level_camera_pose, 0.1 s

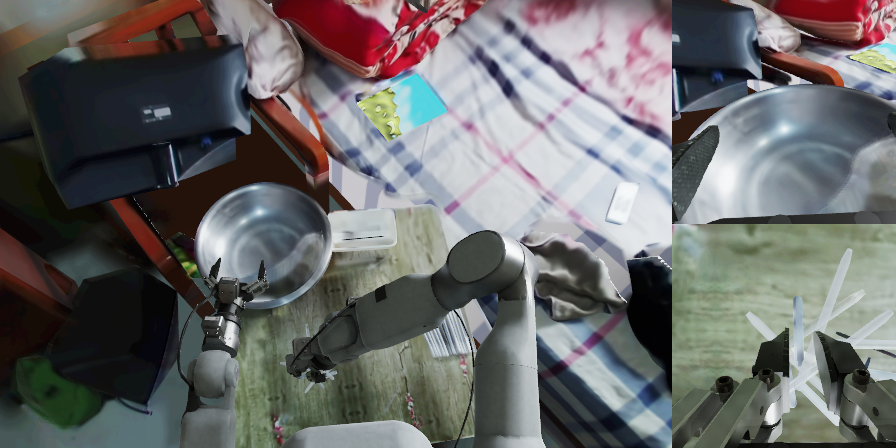R -71 1268 212, -25 97 -4, -17 -1 99, 19. L -228 1108 451, 7 28 96, 100 -3 -6, 100. Camera 1336, 0 90 44, 100 0 0
R482817303475597496483499599019 L443777363507528596600497494100

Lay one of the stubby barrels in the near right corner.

R481819303474597496481499598019
